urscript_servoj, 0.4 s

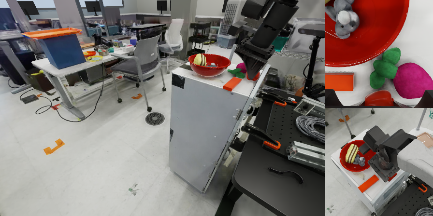R joints 1 118 106 -65 5 -1, 412 -8 24, 24 -8 -97, 1 -100 8, 45. Camera 361 544 226, 52 -58 -63, -75 -67 -1
servoj([0.0164, 2.0569, 1.8586, -1.1280, 0.0802, -0.0155])
rq_move(100)

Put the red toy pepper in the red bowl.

servoj([0.0163, 2.1289, 2.1375, -1.3749, 0.0782, -0.0149])
rq_move(255)
